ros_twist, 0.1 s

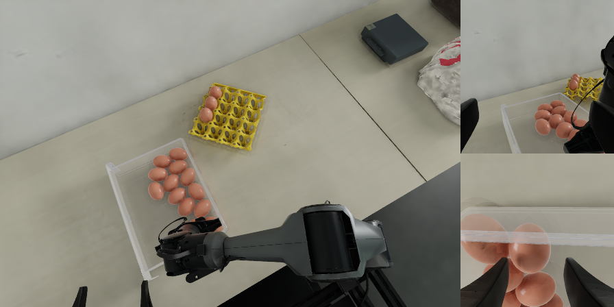R 227 53 61, 26 -8 -96, 7 100 -6, 48. L 167 205 247, 92 -39 -1, -39 -91 -11, 99. Camera 117 -13 755, 35 -17 -92, -46 -89 -1

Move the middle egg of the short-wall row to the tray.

right_twist: {linear: {x: -0.004, y: -0.001, z: -0.051}, angular: {x: 0.02, y: -0.02, z: 0.01}}
right_gripper: {position: 0.047}
left_twist: {linear: {x: 0.000, y: 0.000, z: 0.000}, angular: {x: 0.00, y: 0.00, z: 0.00}}
left_gripper: {position: 0.099}
